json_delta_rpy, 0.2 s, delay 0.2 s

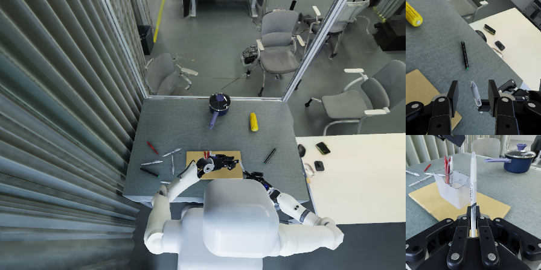R 343 -182 134, 70 64 -30, 67 -74 -2, 10. L 388 -105 237, 33 -82 -46, -68 -55 49, 38. Camera 2 47 1259, 47 3 -88, 3 -100 -2

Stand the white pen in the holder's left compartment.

{"right": {"position": {"x": 2.4, "y": 8.7, "z": 10.0}, "rotation": {"roll": 2.1, "pitch": -2.8, "yaw": 1.3}, "grip": 0.00}, "left": {"position": {"x": -0.3, "y": 0.4, "z": -0.8}}}
